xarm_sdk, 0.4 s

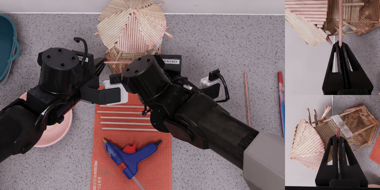R 423 -57 197, 76 -8 -64, -65 0 -76, 3. L 428 85 193, 70 -41 -59, -65 0 -76, 4. Camera 149 7 857, 30 -2 -95, 0 -100 2
right.set_servo_cartesian([423.0, -57.1, 196.7, -130.2, -3.0, -93.5])
right.set_gripper_position(29)
left.set_servo_cartesian([427.6, 84.9, 192.8, -127.8, -15.1, -108.7])
left.set_gripper_position(32)

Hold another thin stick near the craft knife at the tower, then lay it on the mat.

right.set_servo_cartesian([423.2, -56.9, 196.9, -130.1, -2.9, -93.6])
right.set_gripper_position(0)
left.set_servo_cartesian([427.6, 84.9, 192.9, -127.7, -15.1, -108.7])
left.set_gripper_position(0)
